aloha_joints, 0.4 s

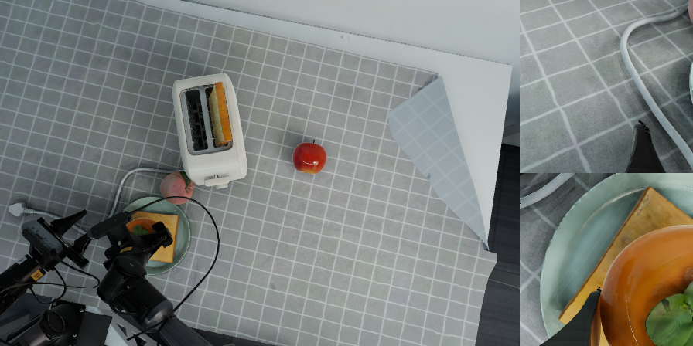R joints 65 124 -104 -9 59 27, 233 145 69, 22 18 -96, 65 -76 1, 84. L joints 47 84 -6 85 -58 -22, 241 278 62, 76 -42 -50, -48 -88 0, 39. Camera 348 -94 922, 10 2 -99, 21 -98 1
[0.817, 1.468, -0.104, 1.488, -1.020, -0.383, 0.39, 1.128, 2.170, -1.822, -0.151, 1.024, 0.471, 0.84]

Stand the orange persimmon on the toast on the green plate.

[0.817, 1.468, -0.104, 1.488, -1.020, -0.383, 0.40, 1.127, 2.169, -1.750, -0.157, 0.953, 0.483, 0.77]
